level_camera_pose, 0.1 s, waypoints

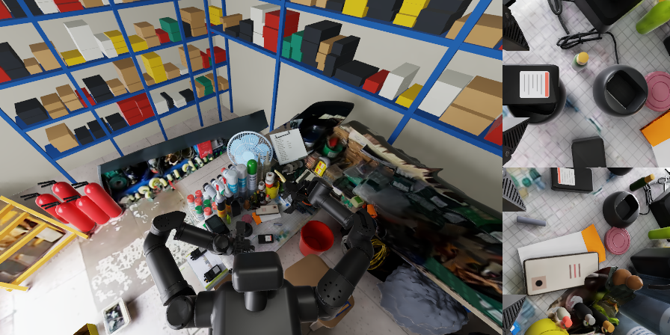R 205 1119 670, -44 90 1, 1 0 100, 95. L -45 1182 422, -2 98 20, 100 3 -5, 79. Camera 1255, 0 75 66, 100 0 0
R551780418456590501501500600095 L489796355498598520600503495079

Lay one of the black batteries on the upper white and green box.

R551780417456590501502500600095 L489801356498598520600503495038
